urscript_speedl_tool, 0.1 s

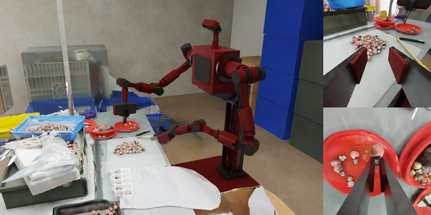R -268 810 1892, -5 100 -8, -88 -9 -47, 8. L -46 775 1586, -83 41 39, 43 1 90, 35. Camera 868, 0 34 94, 100 0 0

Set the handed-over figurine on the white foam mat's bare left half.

speedl(in_tool([0.168, -0.062, 0.014, 0.18, 0.50, -0.11]), a=5) # right
rq_move(255) # right
speedl(in_tool([0.088, 0.150, 0.198, -0.70, -0.01, 0.30]), a=5) # left
rq_move(162) # left
